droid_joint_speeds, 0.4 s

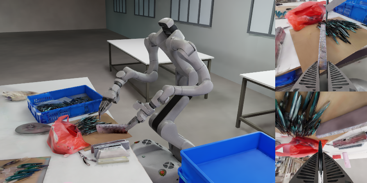R joints -55 5 -23 -119 157 58 -27, 565 70 149, 68 48 -55, -57 82 0, 10. L joints 87 19 -1 -136 -3 51 -18, 411 172 42, 65 -29 -70, -41 -91 0, 26. Base. Camera 1011 1639 895, -40 -85 -34, -91 42 0

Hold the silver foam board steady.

[0.03, 0.01, 0.00, 0.04, 0.00, -0.02, 0.01, 1.00, 0.00, 0.00, 0.00, 0.00, 0.00, 0.00, 0.00, 0.86, 0.000, 0.000, 0.000]
